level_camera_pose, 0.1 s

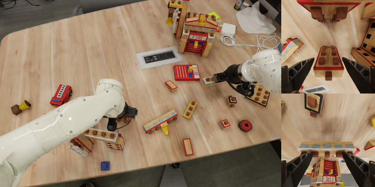R 375 652 487, -13 87 48, -97 0 -26, 77. L -78 672 308, 4 97 25, -98 -1 19, 81. Camera 744, 0 86 51, 100 0 0
R594663372487587548403500474077 L480668327504597525402499519081

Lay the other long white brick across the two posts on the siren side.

R594663372487587548403500474036 L480668327504597525402499519082
